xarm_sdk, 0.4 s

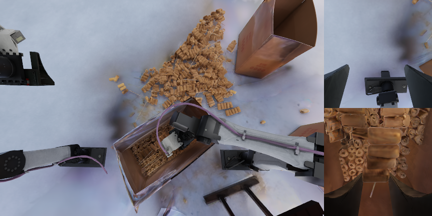R 113 -88 184, -12 33 -94, 82 56 9, 39. L 272 457 412, 46 -2 -89, -3 -100 1, 87. Camera 53 6 830, 28 1 -96, 2 -100 -1
right.set_servo_cartesian([113.4, -88.3, 184.1, 174.8, -19.8, 126.1])
right.set_gripper_position(383)
left.set_servo_cartesian([271.7, 456.9, 412.4, 179.6, -27.2, -1.4])
left.set_gripper_position(847)

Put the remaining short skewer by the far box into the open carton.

right.set_servo_cartesian([109.6, -88.5, 158.7, 176.5, -19.0, 127.2])
right.set_gripper_position(328)
left.set_servo_cartesian([271.7, 456.7, 412.4, 179.6, -27.2, -1.4])
left.set_gripper_position(850)
